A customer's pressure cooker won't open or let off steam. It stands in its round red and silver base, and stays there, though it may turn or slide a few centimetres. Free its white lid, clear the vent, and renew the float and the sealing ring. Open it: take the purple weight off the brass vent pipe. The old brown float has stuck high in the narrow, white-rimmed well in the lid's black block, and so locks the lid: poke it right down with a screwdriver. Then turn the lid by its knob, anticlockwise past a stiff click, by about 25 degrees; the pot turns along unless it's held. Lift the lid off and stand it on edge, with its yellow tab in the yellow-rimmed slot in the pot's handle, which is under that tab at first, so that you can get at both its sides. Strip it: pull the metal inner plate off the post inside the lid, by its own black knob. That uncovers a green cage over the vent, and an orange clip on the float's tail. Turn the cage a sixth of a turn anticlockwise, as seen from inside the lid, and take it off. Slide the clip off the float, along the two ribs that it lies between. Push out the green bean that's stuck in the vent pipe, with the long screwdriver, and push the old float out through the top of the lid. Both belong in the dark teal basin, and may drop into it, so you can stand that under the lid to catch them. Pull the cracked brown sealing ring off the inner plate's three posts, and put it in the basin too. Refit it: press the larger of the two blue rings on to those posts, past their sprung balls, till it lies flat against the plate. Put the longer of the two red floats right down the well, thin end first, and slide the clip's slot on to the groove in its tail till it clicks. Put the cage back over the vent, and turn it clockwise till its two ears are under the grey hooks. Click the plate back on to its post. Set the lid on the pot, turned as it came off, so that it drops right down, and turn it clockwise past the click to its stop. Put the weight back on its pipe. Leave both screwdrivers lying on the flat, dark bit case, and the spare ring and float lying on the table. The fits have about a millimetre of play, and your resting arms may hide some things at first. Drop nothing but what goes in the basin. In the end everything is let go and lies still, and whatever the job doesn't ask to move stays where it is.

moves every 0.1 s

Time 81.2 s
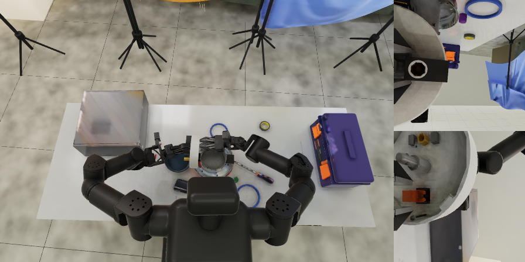C568 R498805358403524507507501600028e604753301 L484804353596504528502400508034e390742295

R490502501
R494502500
R496502500
R495503500
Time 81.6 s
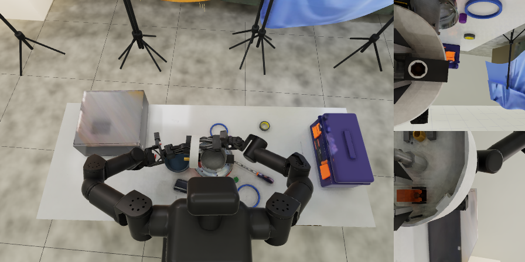C568 R495805359403523507507500600028e602754302 L484804353596504528502400508034e390742295

R493503500
R492503500
R495502500
R498501500500500500471
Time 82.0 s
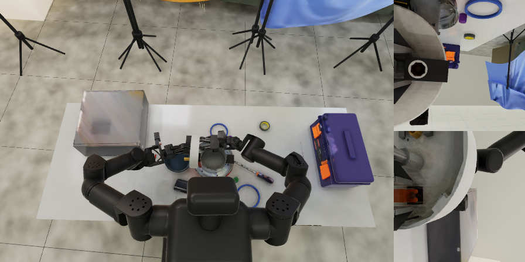C568 R493805359403523507507500600023e600754302 L484804353596504528502400508034e390742295

R500502500500500500471
R500501499500500500483
R500501500500500500483
R500501500500500500483
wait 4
R500504500
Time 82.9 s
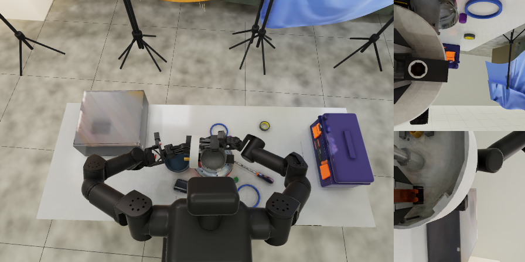C568 R492806359403523507507500600017e600755302 L484804353596504528502400508034e390742295

R500507500
R500506500
R500505500
R500506500
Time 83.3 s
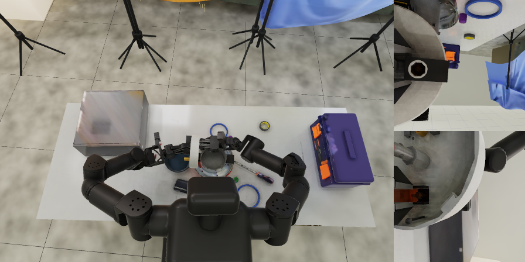C568 R492808359403523507507500600017e598756302 L484804353596504528502400508034e390742295

R501506500
R501503500
hold
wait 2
R514499498
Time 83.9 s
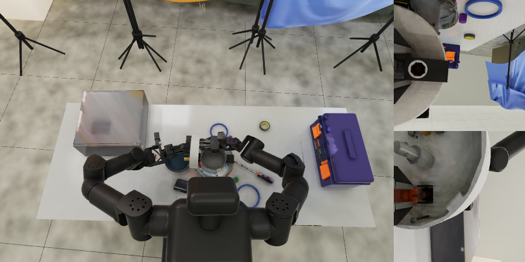C568 R493809359403523507507500600017e599756302 L484804353596504528502400508034e390742295

R529498497
R527500500
R527499500500503499490
R531498499500503499490
